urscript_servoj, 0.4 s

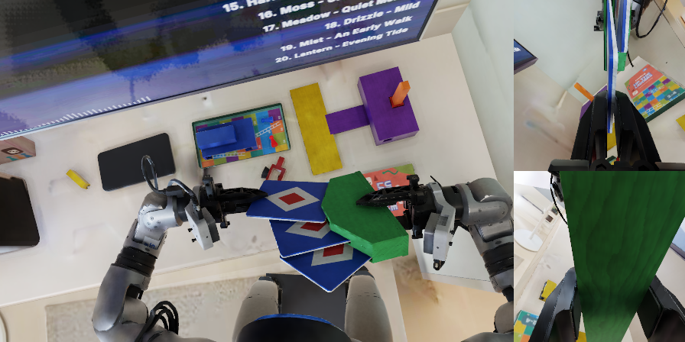R joints -38 -61 38 12 61 -60 76, 221 -82 170, -14 99 1, 72 9 69, 35. L joints -28 61 -29 8 -38 -53 -51, 245 73 135, 12 -99 3, -72 -11 -68, 4. Camera 156 -6 850, 18 12 -98, 3 -99 -12
servoj([-0.6603, -1.0593, 0.6667, 0.2017, 1.0618, -1.0427, 1.3321]) # right
rq_move(145) # right
servoj([-0.4828, 1.0640, -0.4975, 0.1429, -0.6579, -0.9277, -0.8885]) # left
rq_move(241) # left

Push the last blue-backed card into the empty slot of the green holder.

rq_move(255) # right
servoj([-0.4871, 1.0568, -0.4997, 0.0775, -0.6030, -0.8712, -0.8224]) # left
rq_move(255) # left
